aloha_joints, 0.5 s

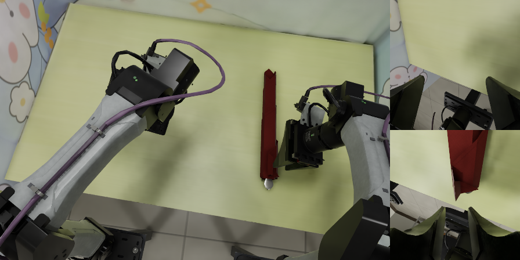R joints -7 103 75 -69 -23 -11, 269 -192 93, -5 40 -91, 3 -91 -41, 32. L joints -24 92 84 -74 -35 -19, 289 187 187, 33 48 -81, 4 -87 -50, 87. Camera 88 -3 802, 30 6 -95, 18 -98 0
[-0.426, 1.609, 1.458, -1.288, -0.616, -0.332, 1.00, -0.126, 1.795, 1.312, -1.199, -0.406, -0.185, 0.37]

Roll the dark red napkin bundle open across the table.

[-0.426, 1.609, 1.458, -1.288, -0.616, -0.332, 1.00, -0.132, 1.820, 1.226, -1.097, -0.473, -0.207, 0.37]
